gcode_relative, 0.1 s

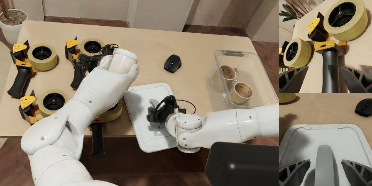R 482 -7 47, 74 20 -65, 28 -96 2, 57. L 606 285 96, 54 50 -68, 4 -82 -57, 52. Camera -33 203 853, 57 -14 -81, 0 -99 17

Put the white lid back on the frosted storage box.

T1 G91 G1 X0.3 Y-0.1 Z-1.2 A0.0 B0.1 C-0.2 S52.2
T2 G91 G1 X-0.4 Y-0.3 Z2.4 A-0.2 B-0.1 C-0.1 S52.9
